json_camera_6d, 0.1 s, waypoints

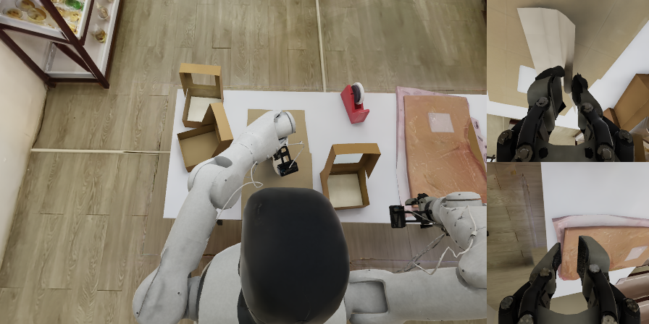R 562 152 1040, -2 9 100, -8 -99 9, 19. L 106 -27 1214, 0 35 94, -93 35 -13, 8. Camera 1252, 0 -33 -94
{"right": {"position": [0.562, 0.152, 1.040], "rotation": [-0.997, 0.076, -0.024, -0.078, -0.993, 0.092], "gripper": 0.019}, "left": {"position": [0.106, -0.027, 1.214], "rotation": [0.369, 0.871, -0.325, -0.929, 0.347, -0.126], "gripper": 0.008}}

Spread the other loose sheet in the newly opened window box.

{"right": {"position": [0.562, 0.152, 1.040], "rotation": [-0.997, 0.077, -0.027, -0.079, -0.993, 0.091], "gripper": 0.020}, "left": {"position": [0.129, -0.060, 1.154], "rotation": [0.374, 0.877, -0.301, -0.927, 0.354, -0.123], "gripper": 0.005}}
